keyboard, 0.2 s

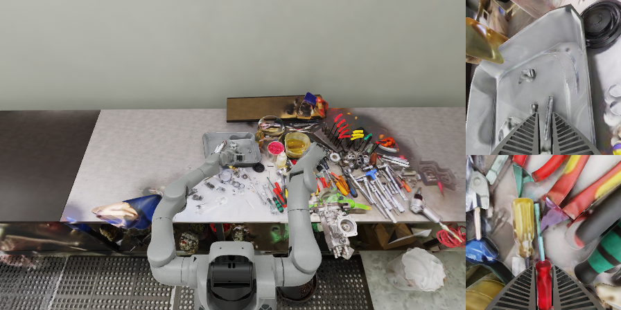R 397 1404 803, -1 95 31, -71 22 -67, 21. L 11 1399 878, 32 77 54, -2 58 -82, 16. Camera 1429, -1 84 53, 100 2 0

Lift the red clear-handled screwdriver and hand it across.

R> a1 r4 w1 x21 L> a3 r2 z2
